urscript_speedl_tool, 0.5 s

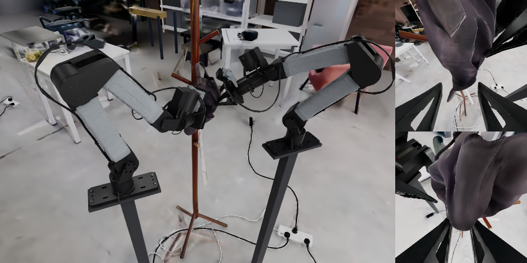R 76 474 826, -83 56 6, -3 -15 99, 33. L -6 497 774, 28 39 88, 92 15 -36, 64. Camera 1620, 0 60 80, 100 0 0

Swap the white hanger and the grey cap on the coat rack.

speedl(in_tool([0.000, 0.000, 0.000, 0.00, 0.00, 0.00]), a=5) # right
rq_move(195) # right
speedl(in_tool([-0.001, 0.000, 0.023, 0.00, 0.00, -0.01]), a=5) # left
rq_move(90) # left
